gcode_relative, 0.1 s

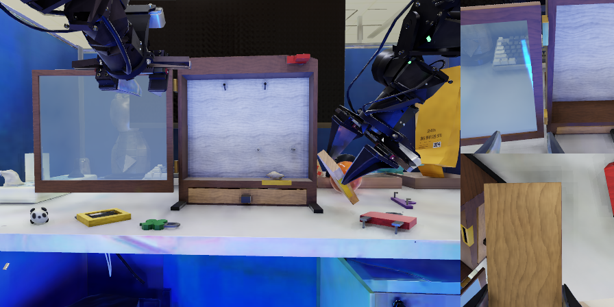R 445 -195 82, 36 52 -77, -79 -28 -55, 48. L 457 118 213, 94 -7 -32, -8 -100 -1, 32. Camera -39 -17 124, 100 0 -3, 0 -100 0

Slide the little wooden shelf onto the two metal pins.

T1 G91 G1 X-1.3 Y15.6 Z5.1 A5.6 B5.6 C-3.6 S3.8
T2 G91 G1 X-8.4 Y-16.9 Z-12.6 A-0.8 B-0.4 C-1.2 S31.3
